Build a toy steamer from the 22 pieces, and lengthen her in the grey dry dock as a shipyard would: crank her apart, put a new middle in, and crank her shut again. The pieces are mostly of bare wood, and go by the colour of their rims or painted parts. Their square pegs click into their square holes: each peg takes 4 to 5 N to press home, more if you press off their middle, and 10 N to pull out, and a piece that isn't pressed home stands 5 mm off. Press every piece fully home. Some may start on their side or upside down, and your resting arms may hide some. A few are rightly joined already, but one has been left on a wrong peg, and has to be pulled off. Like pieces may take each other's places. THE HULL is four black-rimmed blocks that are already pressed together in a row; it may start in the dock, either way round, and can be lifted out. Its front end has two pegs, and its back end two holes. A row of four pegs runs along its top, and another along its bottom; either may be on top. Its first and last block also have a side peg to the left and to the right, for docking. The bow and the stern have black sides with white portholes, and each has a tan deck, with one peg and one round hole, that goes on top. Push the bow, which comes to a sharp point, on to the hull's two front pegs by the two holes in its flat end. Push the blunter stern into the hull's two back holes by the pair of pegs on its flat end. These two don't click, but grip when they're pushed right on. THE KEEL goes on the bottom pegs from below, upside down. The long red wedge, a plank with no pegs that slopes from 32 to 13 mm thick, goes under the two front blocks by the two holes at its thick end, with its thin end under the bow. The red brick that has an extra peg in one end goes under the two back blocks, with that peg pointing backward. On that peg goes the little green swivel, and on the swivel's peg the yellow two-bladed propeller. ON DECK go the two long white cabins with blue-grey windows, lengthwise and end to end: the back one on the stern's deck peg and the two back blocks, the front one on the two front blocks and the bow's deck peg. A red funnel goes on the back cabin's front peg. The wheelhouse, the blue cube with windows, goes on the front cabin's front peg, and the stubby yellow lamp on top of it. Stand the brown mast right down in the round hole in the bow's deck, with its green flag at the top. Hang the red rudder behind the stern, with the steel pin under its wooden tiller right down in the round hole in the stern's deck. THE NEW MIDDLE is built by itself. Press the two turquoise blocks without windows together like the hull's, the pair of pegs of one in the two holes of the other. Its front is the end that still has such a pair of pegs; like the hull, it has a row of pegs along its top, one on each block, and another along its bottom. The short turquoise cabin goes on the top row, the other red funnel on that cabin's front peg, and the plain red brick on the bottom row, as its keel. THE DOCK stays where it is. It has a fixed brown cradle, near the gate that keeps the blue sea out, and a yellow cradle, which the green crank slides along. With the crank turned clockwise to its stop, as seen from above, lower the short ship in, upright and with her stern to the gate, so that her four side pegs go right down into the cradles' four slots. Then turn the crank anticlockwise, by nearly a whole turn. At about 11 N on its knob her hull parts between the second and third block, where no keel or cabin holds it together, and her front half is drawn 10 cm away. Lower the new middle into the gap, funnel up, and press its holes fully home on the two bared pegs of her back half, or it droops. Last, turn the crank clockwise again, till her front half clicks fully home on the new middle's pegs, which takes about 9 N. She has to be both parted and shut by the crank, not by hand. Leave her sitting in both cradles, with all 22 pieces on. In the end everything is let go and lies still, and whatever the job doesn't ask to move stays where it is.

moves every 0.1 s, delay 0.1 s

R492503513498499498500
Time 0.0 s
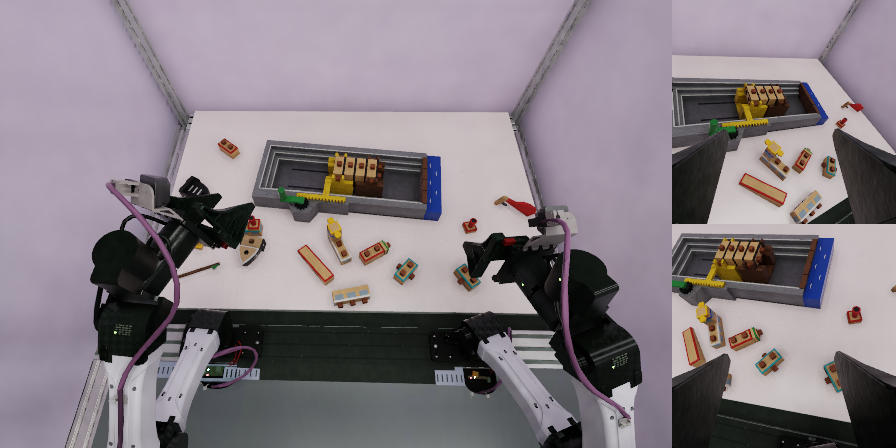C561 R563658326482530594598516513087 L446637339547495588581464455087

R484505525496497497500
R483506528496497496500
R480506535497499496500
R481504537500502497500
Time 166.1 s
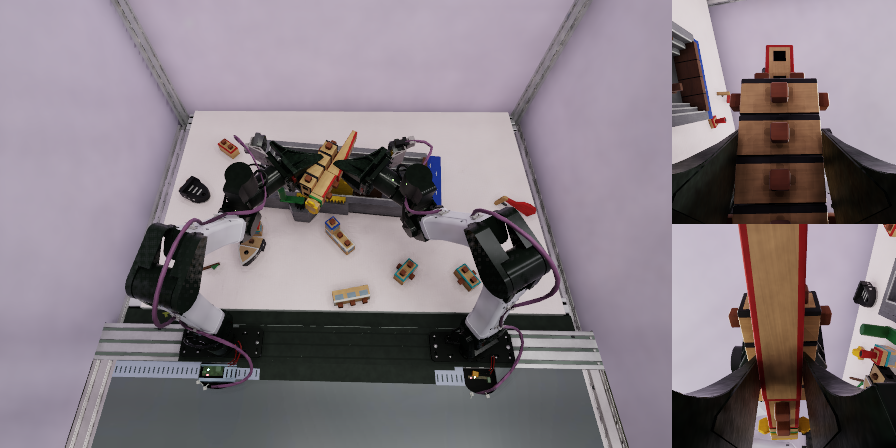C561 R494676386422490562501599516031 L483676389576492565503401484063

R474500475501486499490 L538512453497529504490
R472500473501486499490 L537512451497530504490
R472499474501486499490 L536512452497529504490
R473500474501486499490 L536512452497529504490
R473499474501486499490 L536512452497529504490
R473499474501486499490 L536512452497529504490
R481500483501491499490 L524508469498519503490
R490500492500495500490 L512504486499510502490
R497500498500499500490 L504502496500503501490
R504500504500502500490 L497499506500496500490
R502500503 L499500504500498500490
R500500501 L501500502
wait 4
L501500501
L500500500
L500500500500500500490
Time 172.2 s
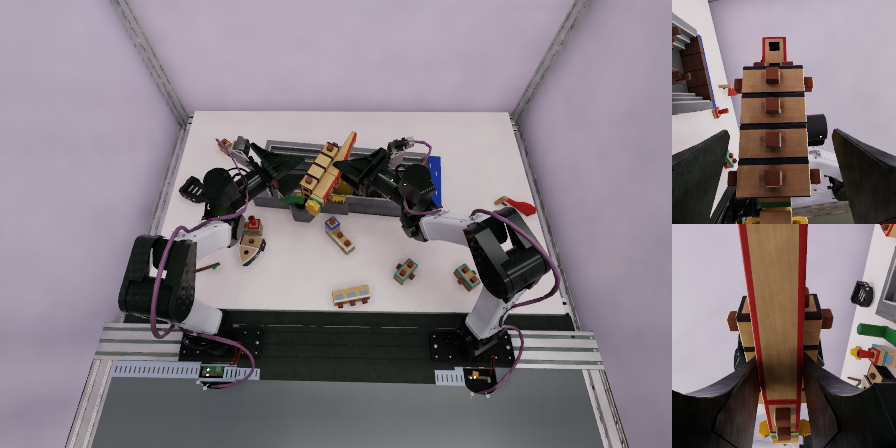C561 R493677386422492562502599516031 L473675385577491563502401483086

R500498498 L500502500
R500498498 L500502500
R500498498 L500502500
R499498498 L500502500
R500498498 L500502500
R500498498 L500502500
R500498498 L500502500
R500498498
R500498498
R499498498
R499498498
R499499499
hold
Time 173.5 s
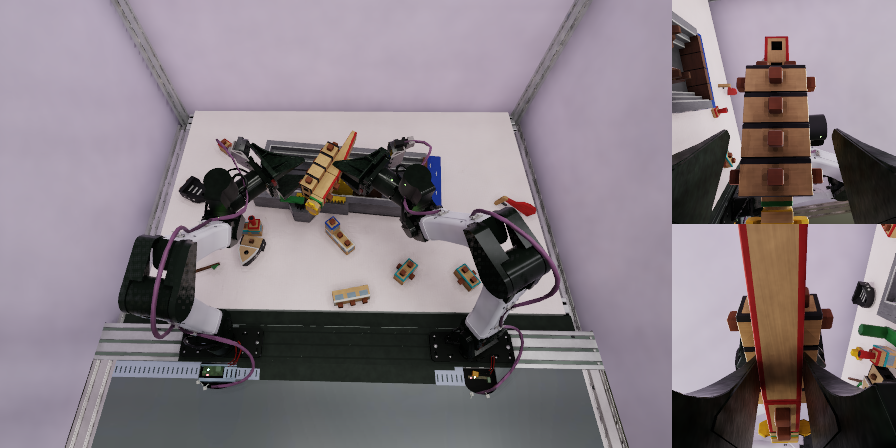C561 R493676386422491562501599516031 L473676385577491563502401483086

hold
R512499508500502500490 L492504503499496504500
R524500517500505500490 L485506505498493508500
R525499519500506500490 L484506505498492508500
R530499522500508500490 L481504505499490511500
R530499521500508501490 L480506507499489512500
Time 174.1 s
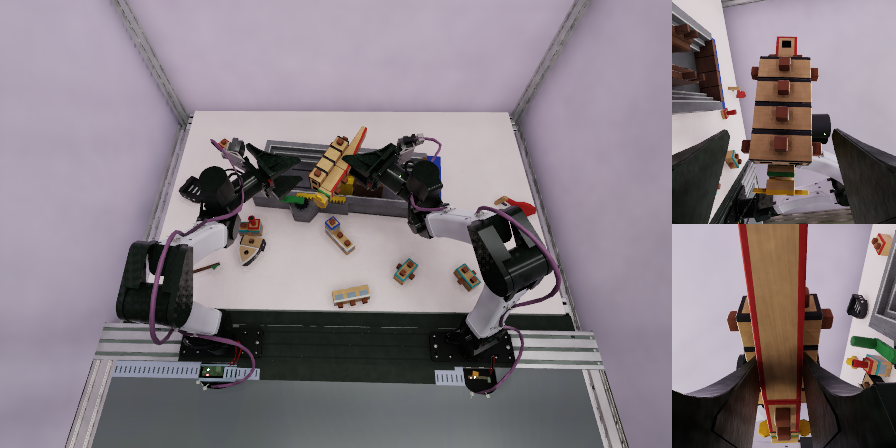C561 R502676392427491567503599516031 L469677386575497567508401486086

R534500523500509501490 L476509510497487514500
R538499524500511501490 L470510513497484517500
R540501525499511500490 L466510515497482520500
R527501517499508500490 L473504513499485517500
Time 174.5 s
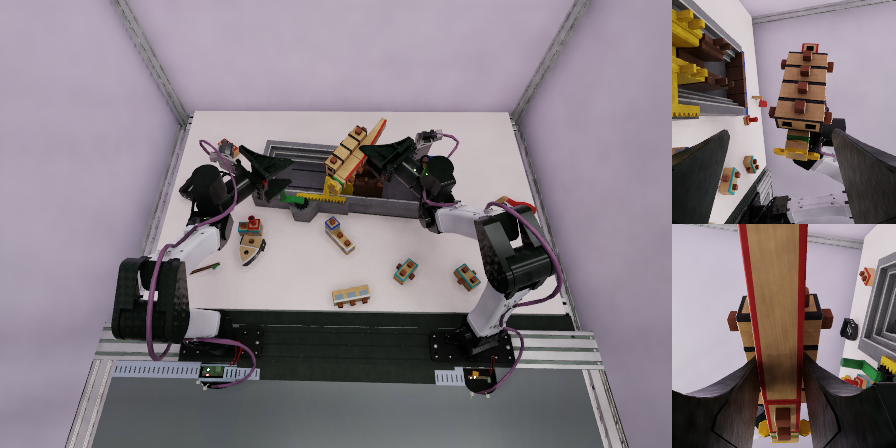C561 R513676399434490575504598517031 L461682387566510575522403494086

R519502511499505500490 L470502514499484518500
R512502508499504500490 L467505515498483519500
R507502505 L461506517498480522500
R504502503 L457506517498479523500
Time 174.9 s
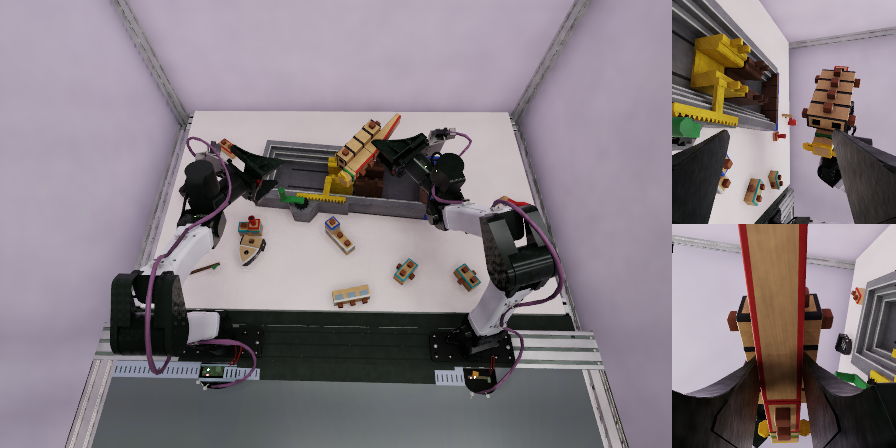C561 R518676401438490578505598517031 L452686390552522583537407502086

R503502503 L456506516498479524500
R502502502 L454507515498479525500
R502502502 L453507515498479525500
R502502502 L453506515498479525500
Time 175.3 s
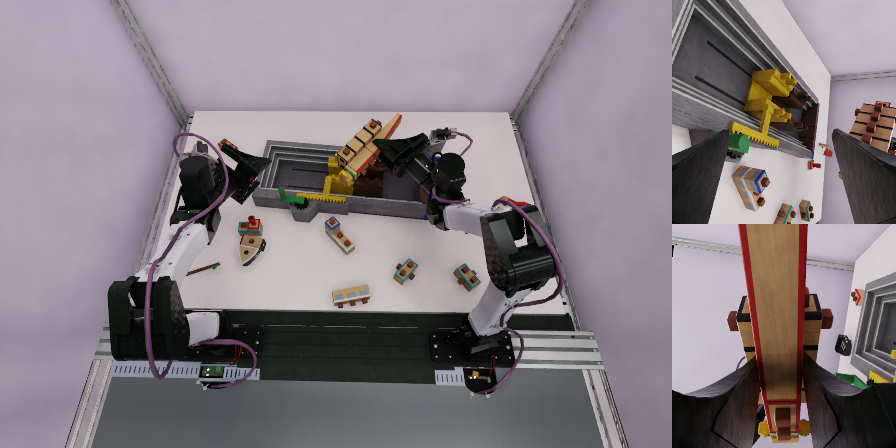C561 R519676401438490578505598517031 L440691394530535589553417515086

R502502502 L452506515498478525500
R502502502 L451505516498478526500
R502502502 L450508517497478526500
R502502502 L450511517496478526500
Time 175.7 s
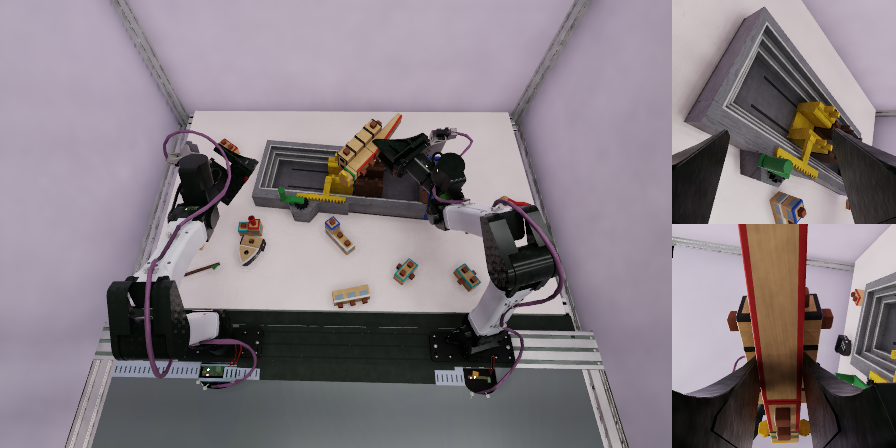C561 R519676402438490578505598517031 L428695396506542590565430529086

R501502502 L450511516496477525500
R501502501 L450510515496477525500
L451507515497478525500
L450505517498478526500
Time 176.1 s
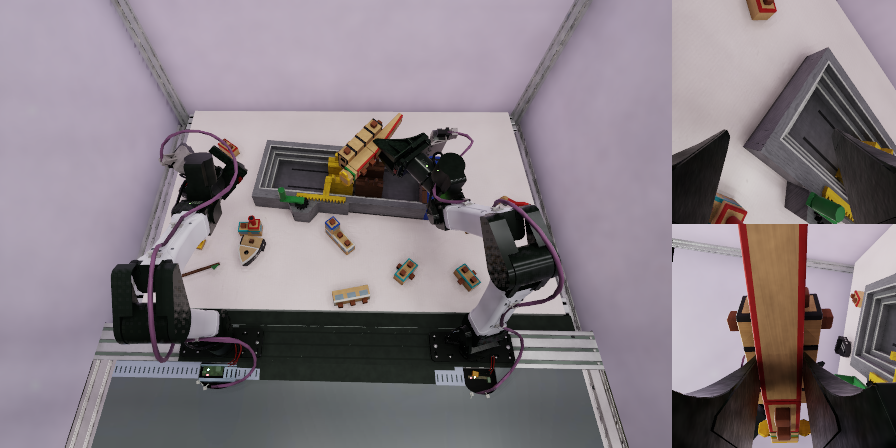C561 R519676402438490578505598517031 L415704399479549585571448548086

L451503518500478526500
R500502501 L451501518501478526500
L452499518501478526500
L452497518501478526500
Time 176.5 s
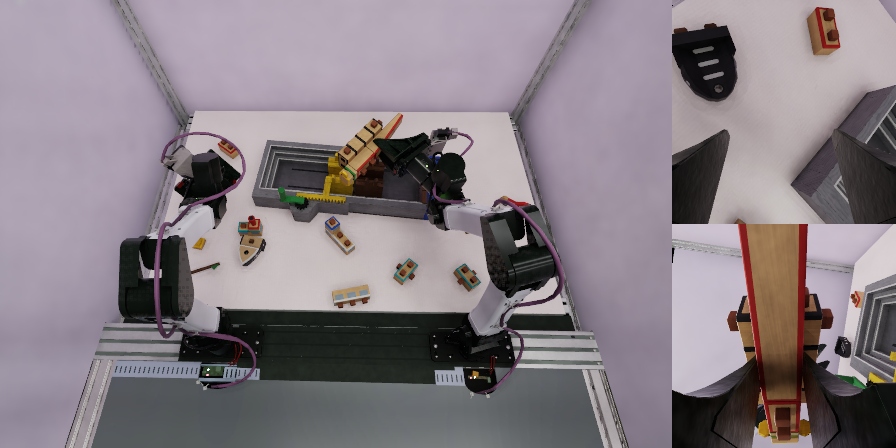C561 R519676402439490578505598517031 L402712401454547575570467563086

L452497519501478526500
L453497518502478526500
L465491514503483520500
L468489512503484519500
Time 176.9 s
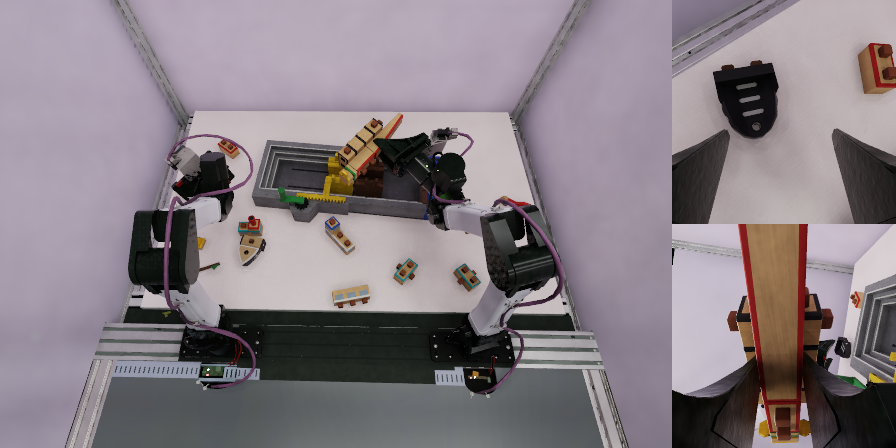C561 R519676402439490578505598517031 L391719404434539564565485575086

L470485511504485517500
L470487512504485516500
L476490508503487513500
L479490506502489512500
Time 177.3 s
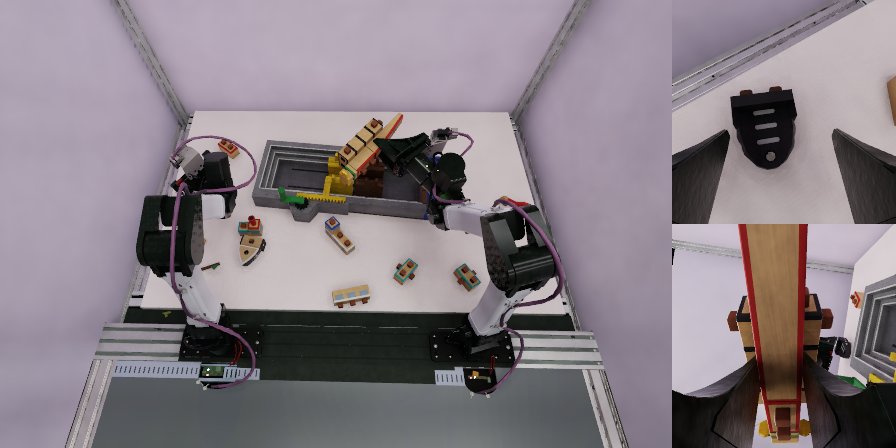C561 R519676402439490579505598517031 L385720406424531558558493581086

L482488507503490510500
L483488508503490510500
L483490507502491509500
L484491505502491508500
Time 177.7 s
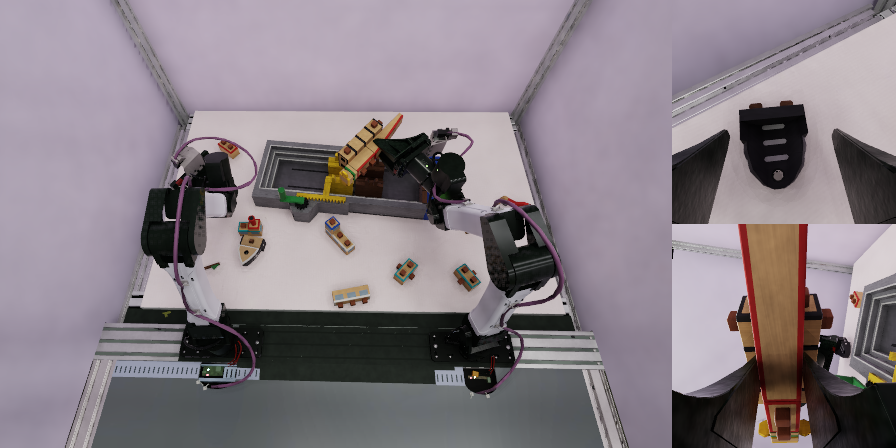C561 R519676402439490579505599516031 L381720407419525553554497584086

L487490504502493507500
L488490504502492507500
L488491505502493507500
L490492505502493506500
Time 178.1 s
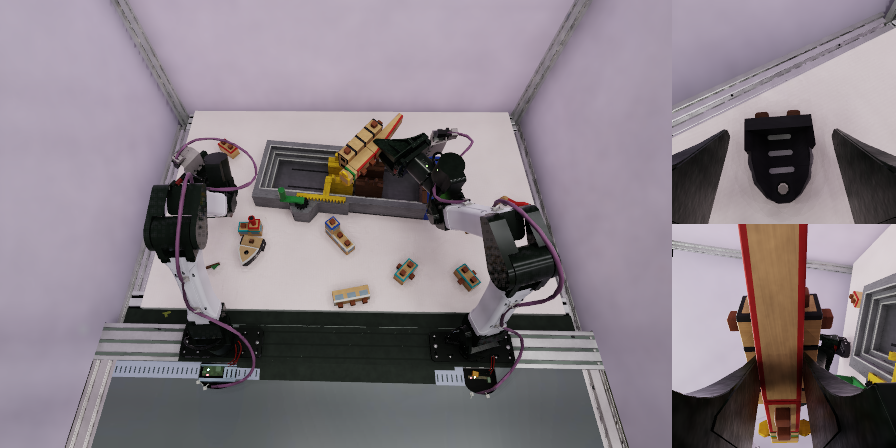C561 R519676402439491579505599516031 L379721407416522550551499586086

L492492504501494504500
L494490503502495503500
L495488503502496503500
L495490502501496503500
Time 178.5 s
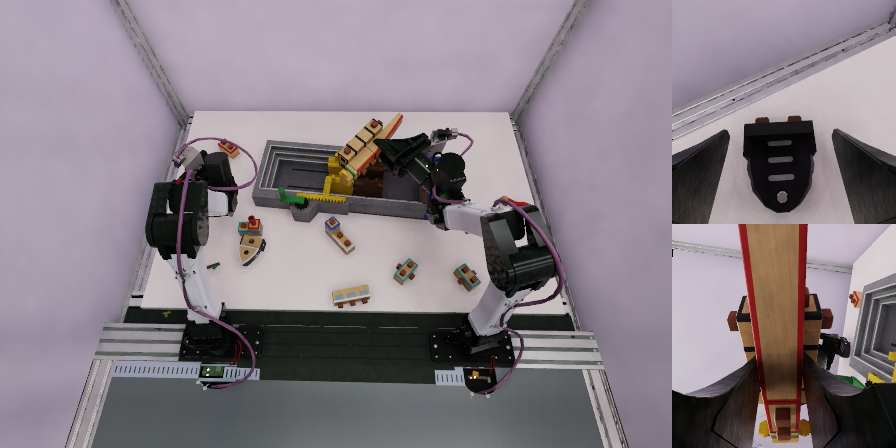C561 R519676402439491579505599516031 L378721408415520549550500586086

L495491502501496503500
L495491502502496503500
L495491502502496503500
L495491502502496502500
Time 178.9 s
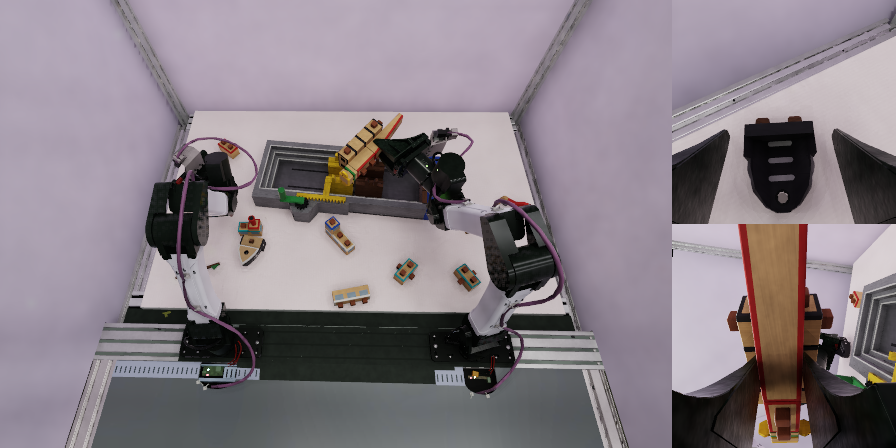C561 R519676402439491579505599516031 L378721408415520549550500587086

L495492501501496502500
L495492501501496502500
L496492501501496502500
L496492501501496502500
L496492501501496502500
L496492501501496502500
L496492502501496502500
L497493501501497502500
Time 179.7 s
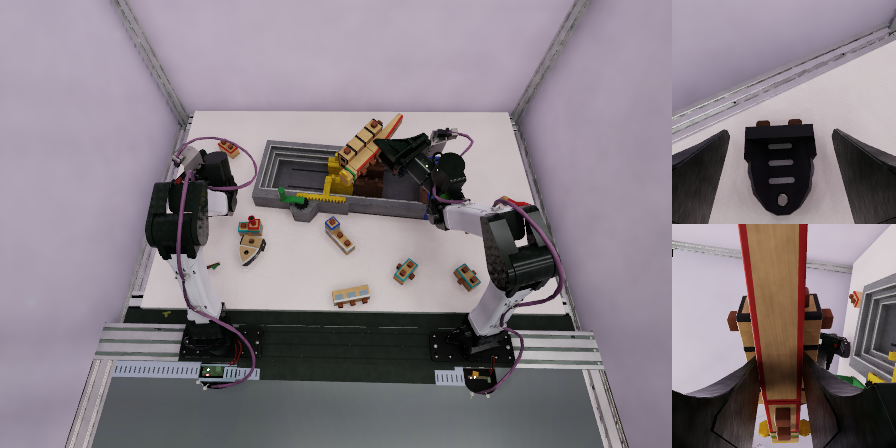C561 R519676402439491579505599516031 L378719408414519548549499587086

L498497501
hold
hold
hold
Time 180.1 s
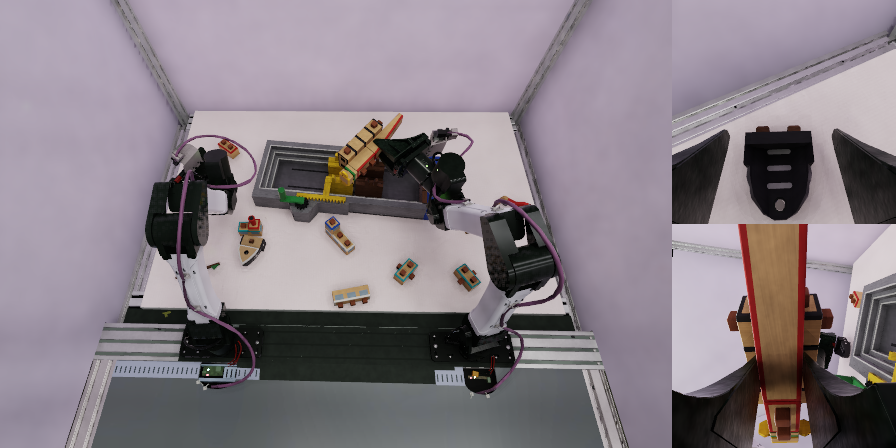C561 R519676402439491579505599516031 L377718408414518547548499588086

L499509500
L498518500
L499524501499499501500
L499523500
L499518500
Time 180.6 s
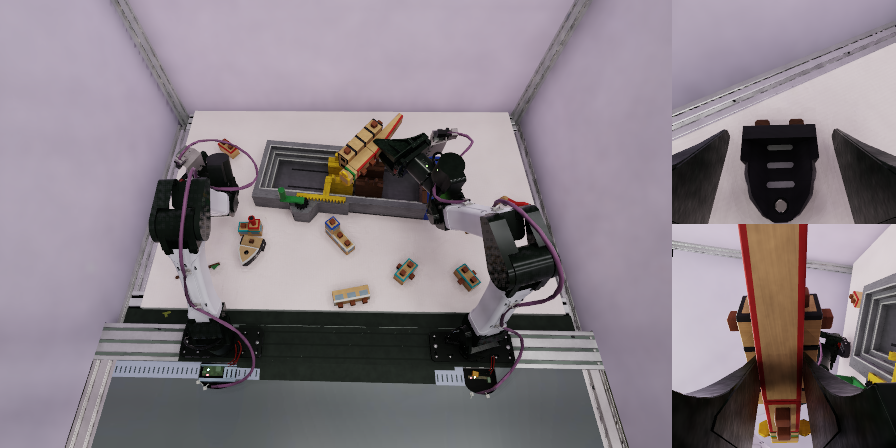C561 R519676402439491579505599516031 L377725408413519546547502588086

L499510500
L499508500
L500508499
L500510499501499500500
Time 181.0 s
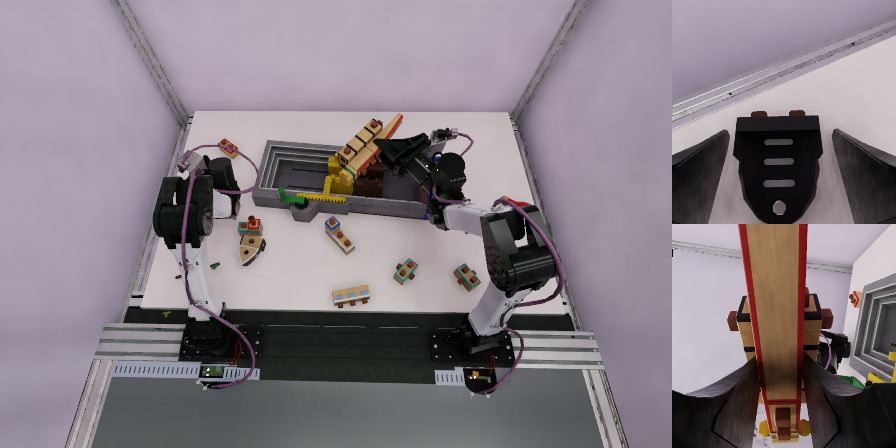C561 R519676402439491579505599516031 L377728409413518546547500588086

L500511498
L500510498
L500508499
L500505499
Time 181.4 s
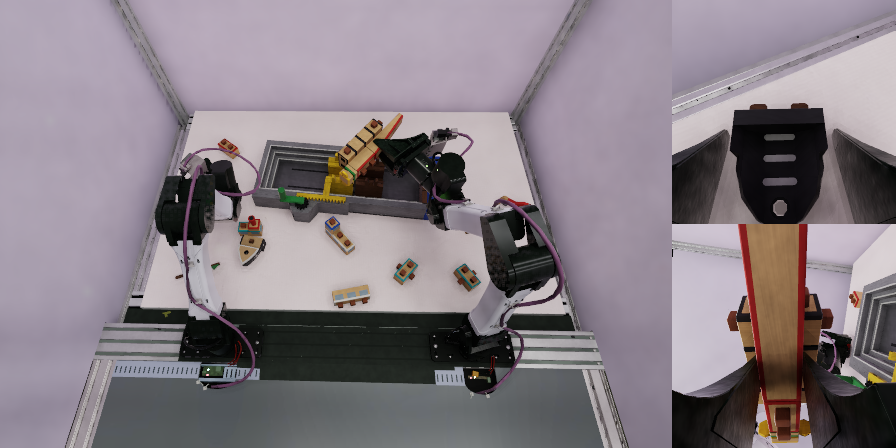C561 R519676402439491579505599516031 L376731408413518546547501588086

L500503499
L500502499
hold
L500502499
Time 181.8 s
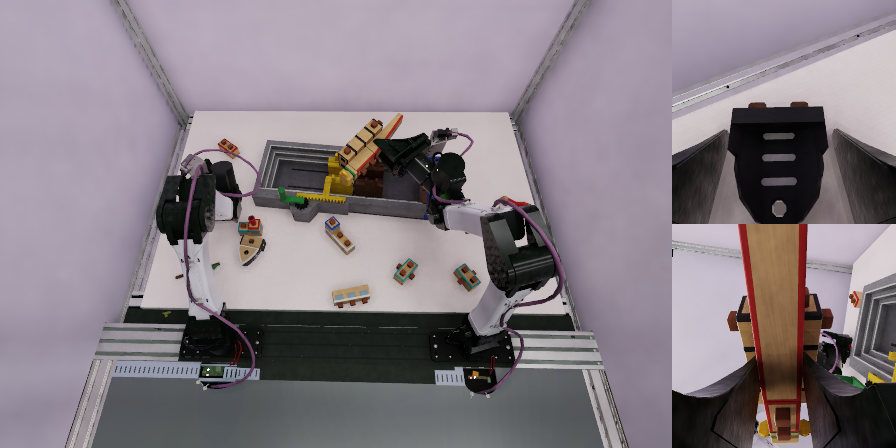C561 R519676402439491579505599516031 L376732409413517546547500588086

L500502499
L500502498
L501502498
L501501499
L500502498
L501502498
L501502499
L500502498
L501502498
L501502499
L501502499
L501502498
L501502499500500500460
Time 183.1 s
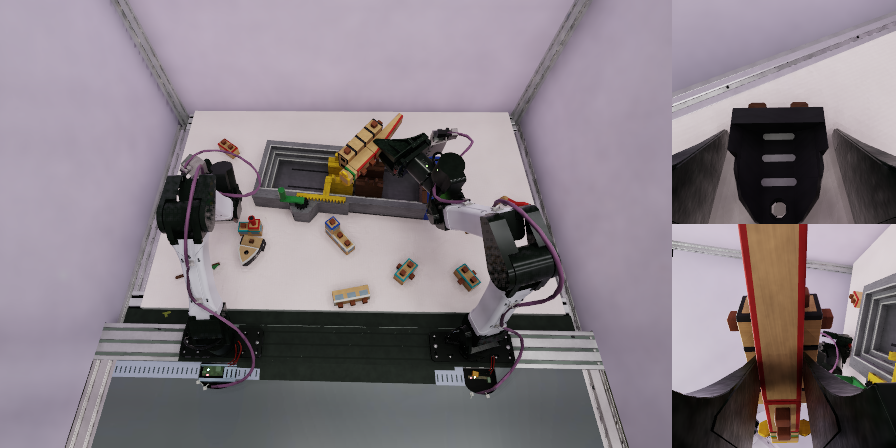C561 R519676402439491579505599516031 L376732408413517546546500589086

L501502498500500500460
L501502499500500500460
L501502499500500500460
L501502499500500499460
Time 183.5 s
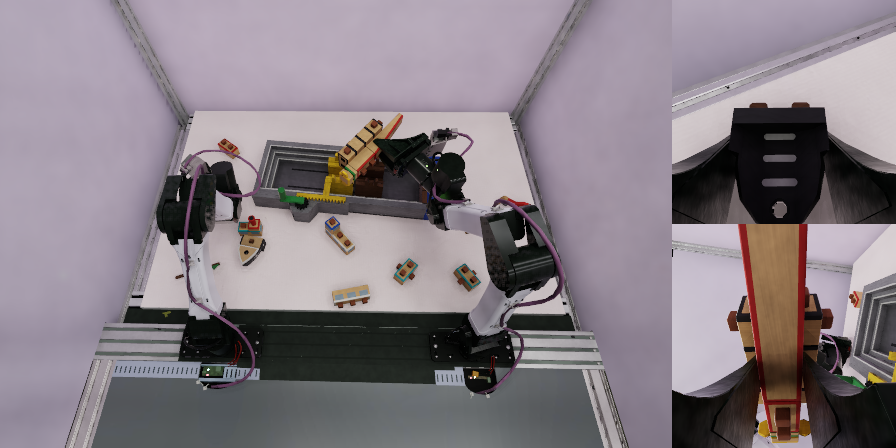C561 R519676402439491579505599516031 L376732408413517545546500589063

L501502499500500499460
L501502499
L501502499
L501502499
L501502499
L501502499
L501502499
L501502499
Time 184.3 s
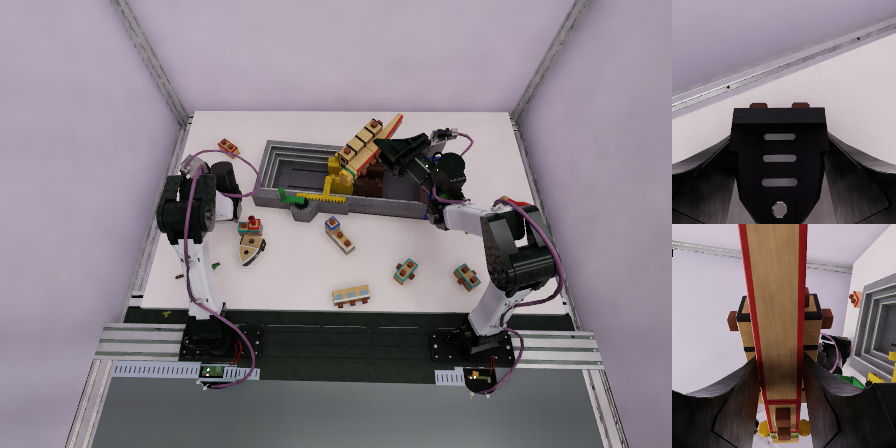C561 R519676402439491579505599516031 L376732408412517545546499589063

L501502499
L501502499
L501502499
L501502499
L501502499
L501502499
L501496499
L500490500
L500478500499500500490
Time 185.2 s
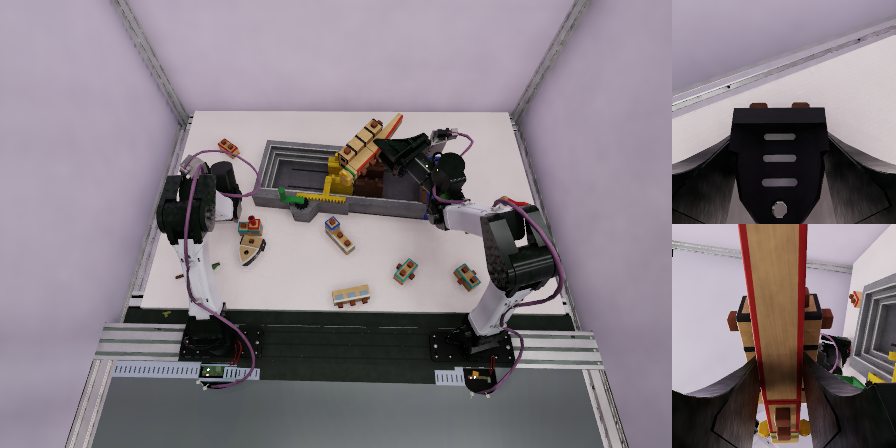C561 R519676402439491579505599516031 L376732408412517545545499589063

L500466500
L499460502
L499455505505500501490
L499463506507500501490
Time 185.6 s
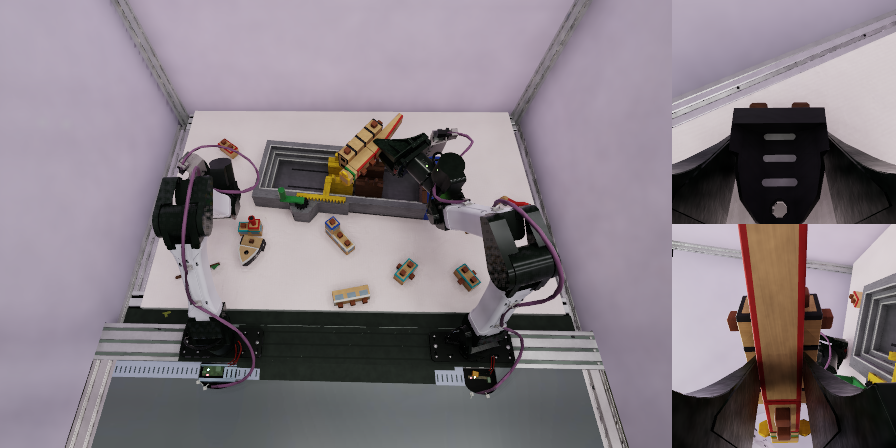C561 R519676402439491579505599516031 L376727406412520544545504589063

L499473507506500501490
R505501492496500497490 L499478508506500501490
R511503485491501493490 L499479508507500501490
R518505474486503488490 L499478509508500501490
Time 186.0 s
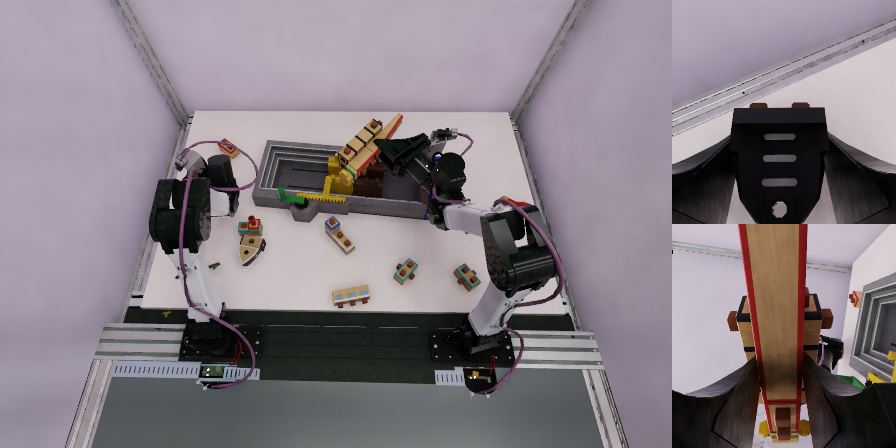C561 R519677402439494579506599513031 L376726406412521543545505589063

R525506465483504484490 L499477510509500501490
R528512460480504482490 L499477510508500501490
R528524461476504480490 L499477510508500501490
R528538462472504478490 L499477510508500501490
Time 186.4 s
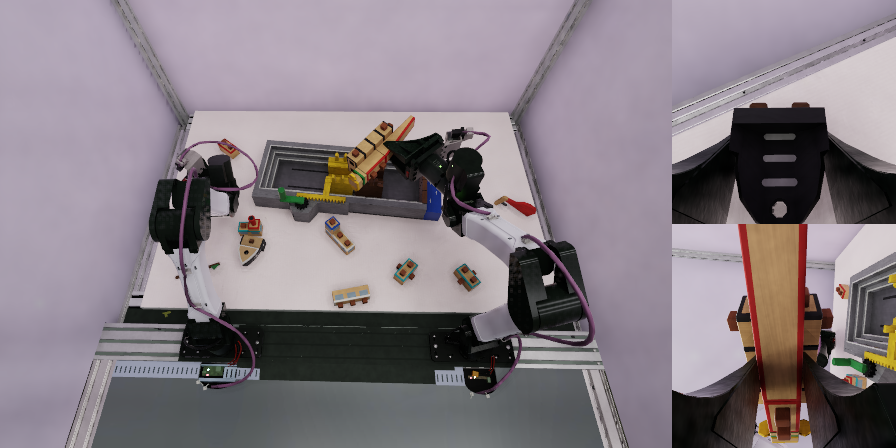C561 R527669392442507581517599503031 L376726406412521543545506589063

R528544462469504477490 L499476510509500501490
R529539460470504477490 L499476511509500501490
R529527459472503478490 L499476511509500501490
R529519458476503479490 L499477511509500501490
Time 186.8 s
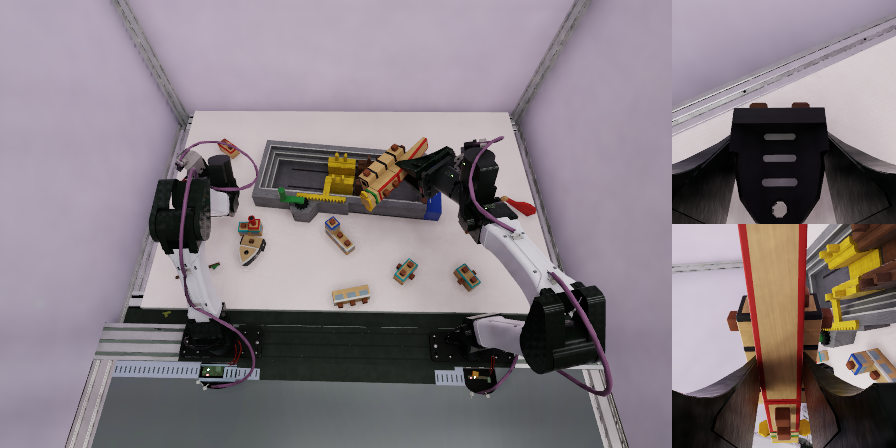C561 R535678382452539579534591476031 L376726406412521543545506589063

R528517457476502480490 L499477510509500501490
R525519459478501482490 L499477510509500501490
R523520461479501484490 L499476510509500501490
R517517467483500488490 L499477510509500501490
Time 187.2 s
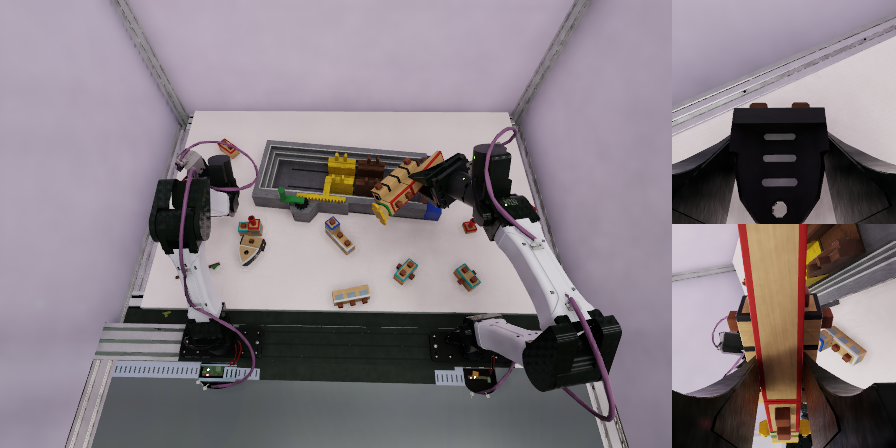C561 R542679373462558572546579460031 L376726406412521543545506589063

R513513472486499491490 L499477510509500501490
R508508480491498494490 L499477510509500501490
R505503486495498496490 L499477510509500501490
R503501490497498497490 L499477510509500501490
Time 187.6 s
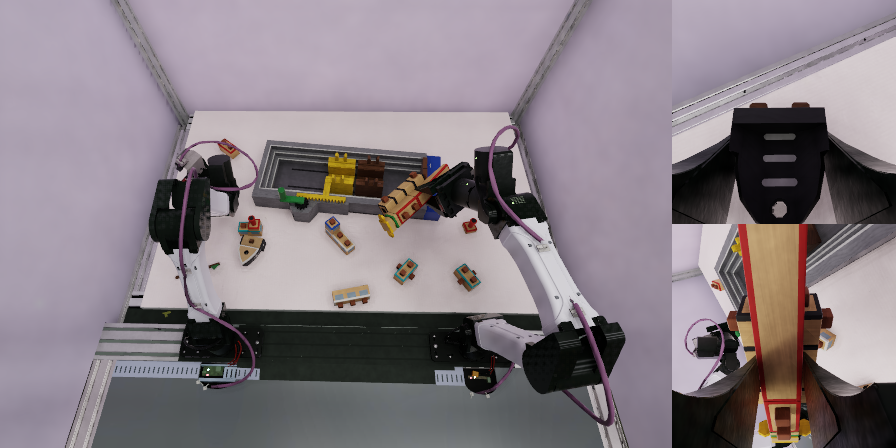C561 R545683369467568566550571451031 L376725406412521543545505589063

R501499491498498498490 L499479510508500501490
R500497492499497499490 L499483508506500501490
R500497492499497499490 L499491505503500501490
R499496492499497499490 L500498501
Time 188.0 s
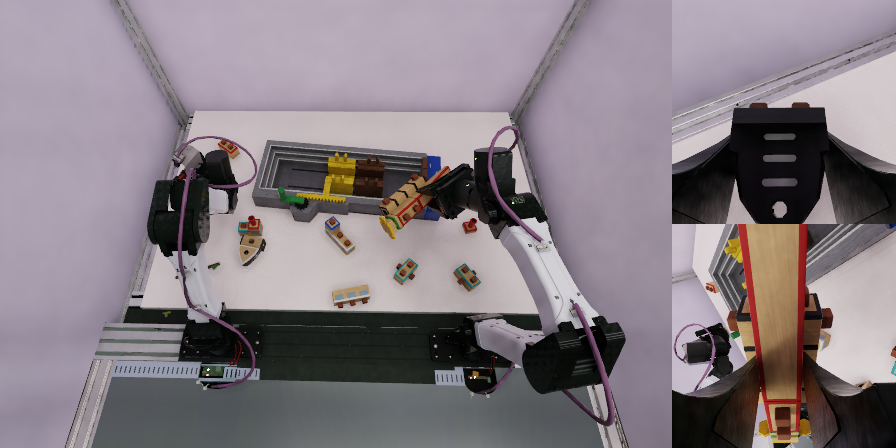C561 R545684368469569566551570450031 L376720408412517545545498589063

R499496492499497499490 L500500500
R499496493499497499490 L509494496499504503490
R499496493499496500490 L517488492499507505490
R499496493499496500490 L528481486498512507490
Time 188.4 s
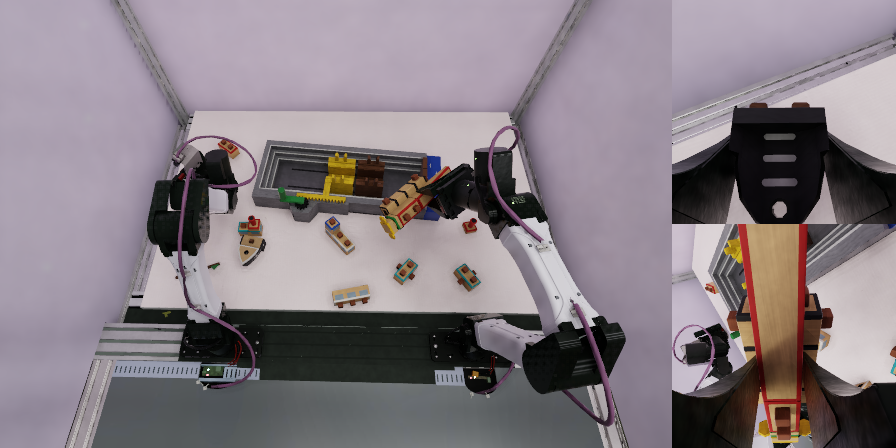C561 R545683368469569566551570450031 L377718408413516546546498589063

R499497492499496500490 L536479482497515509490
R498497492499496500490 L540479483497516509490
R498497492499496500490 L540480483497517510490
R498497492499496500490 L539482483496517510490
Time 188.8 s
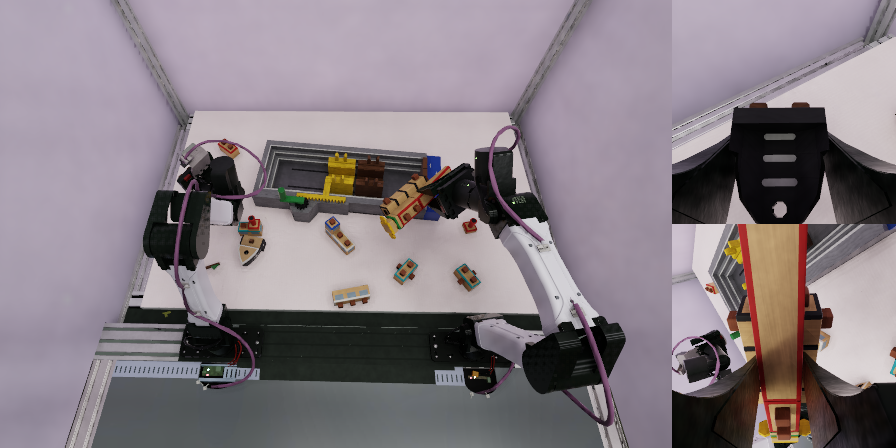C561 R545683368469569566551570450031 L388709403419509558558500581063

R498497492499496500490 L539483481495517511490
R498497492499496500490 L528491487495513509490
R498497493499497500490 L529491487495513509490
R498497494 L530493486494514510490
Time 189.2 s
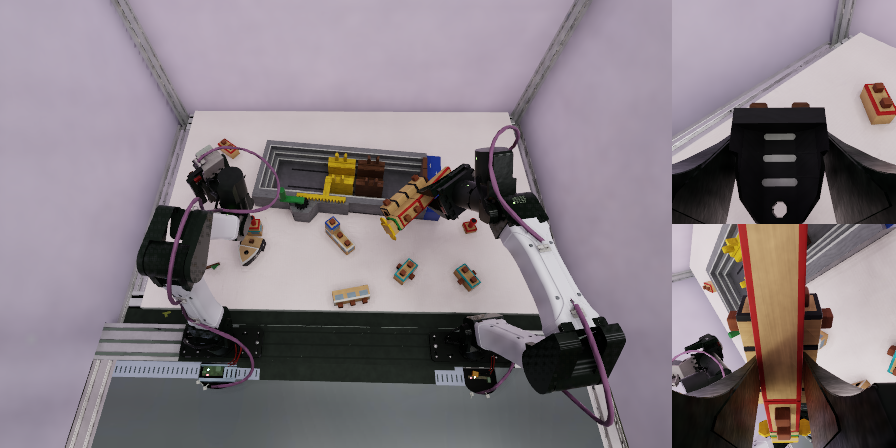C561 R545683367469570565552570451031 L398701399427502569569504573063

R498498496 L537493481493516512490
R498499498 L542489481495518512490
R498499499 L543488482495518512490
R498499499 L540490482495517513490
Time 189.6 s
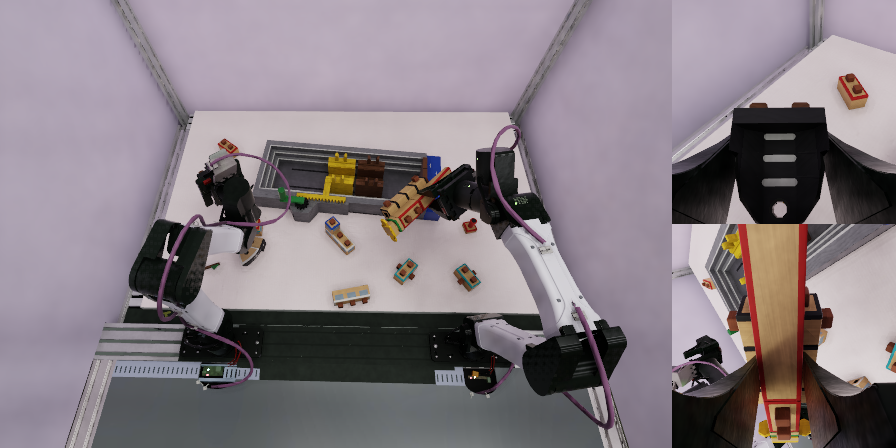C561 R545683367468570565552570451031 L410695394438497579578510562063

R498500499 L540493481494517513490
R498500499 L541495481494518514490
R498501499 L539498481493517514490
R498501499 L540500481494517515490
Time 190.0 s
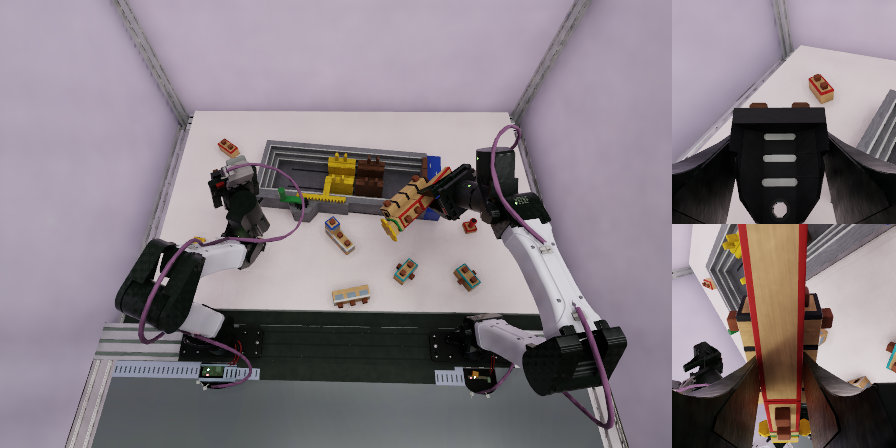C561 R545682367468569565552570451031 L422688388452492588586517548063

R498500499 L542502481494518516490
R498500499 L540505483493517516490
R498500499 L541505482493518516490
R498501499 L541505482494518516490
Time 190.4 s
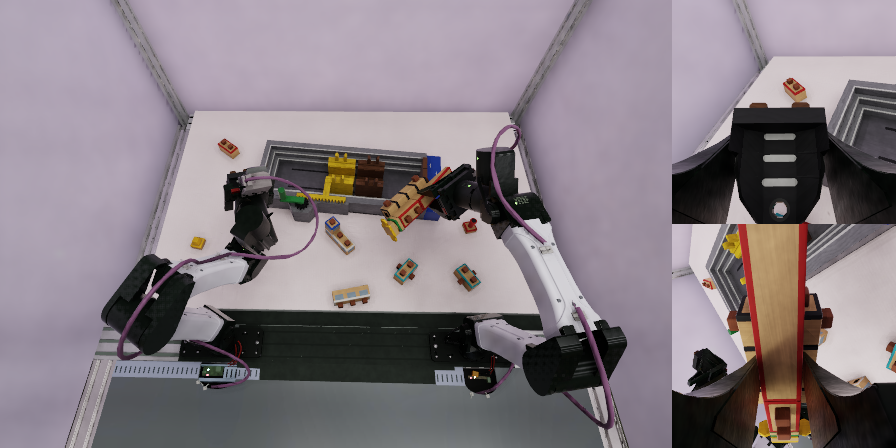C561 R545682367468569565552570451031 L435683383468488594591524534063

R498500499 L539510482493517517490
R498500499 L542515482493517518490
R498500499 L543518482493518519490
L541518483493517519490
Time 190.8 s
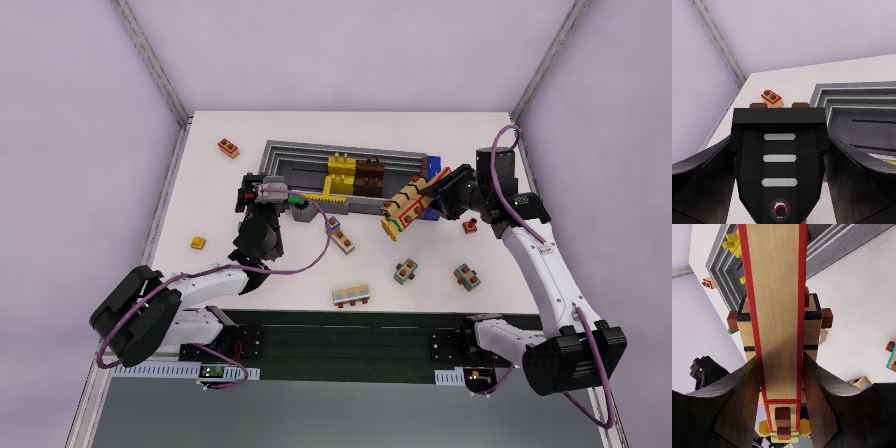C561 R545683367468570564552570451031 L448680377485486598593532519063

L541518482494518519490
L542518481495518519490
L541519482495517518490
L543522481495518519490
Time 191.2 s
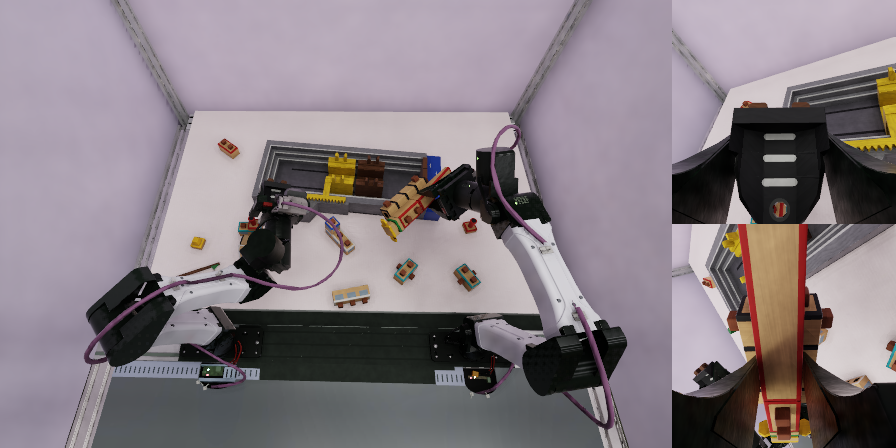C561 R545682367468569564552570451031 L460679371503486599591541503063

L543524481496518519490
L541524482496517519490
L544526481497518519490
L545528481497519520490
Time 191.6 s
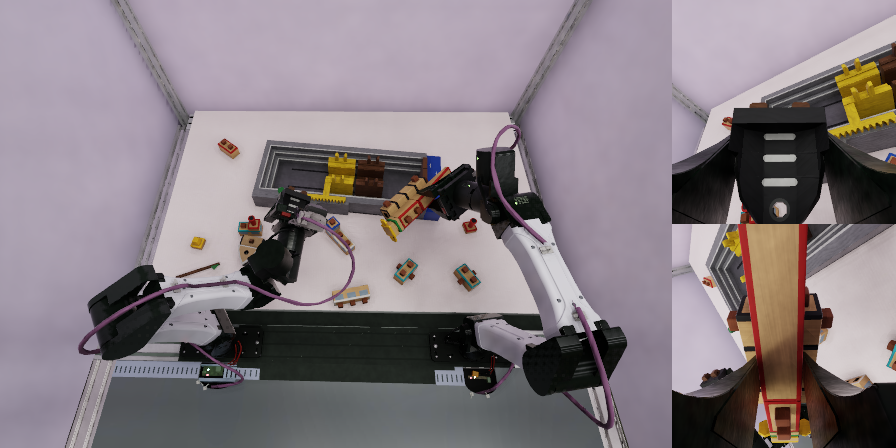C561 R545682367468569564552570451031 L472681366519487597587549490063

L545528482497518519490
L546527481498519518490
L548526480498519518490
L547524481499519517490
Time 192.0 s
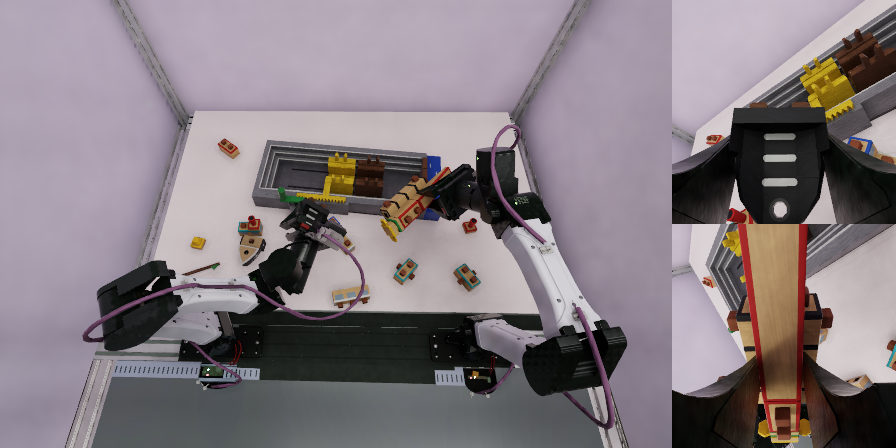C561 R545682367468569564552570451031 L483686360536492593577559475063

L549522480499519516490
L549522479500519515490
L544522481500518514490
L544523481500517514490
